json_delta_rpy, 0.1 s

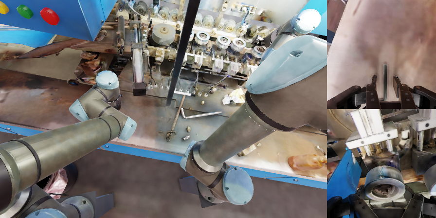R 594 -695 261, 49 -33 -81, 57 82 0, 75. L 421 119 18, 0 9 -100, 100 0 0, 33. Camera 70 1 768, 42 -18 -89, -19 -98 10

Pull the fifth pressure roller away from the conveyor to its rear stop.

{"right": {"position": {"x": -1.5, "y": 0.1, "z": -1.2}, "rotation": {"roll": 0.0, "pitch": 0.8, "yaw": 0.0}, "grip": 1.00}, "left": {"grip": 0.39}}
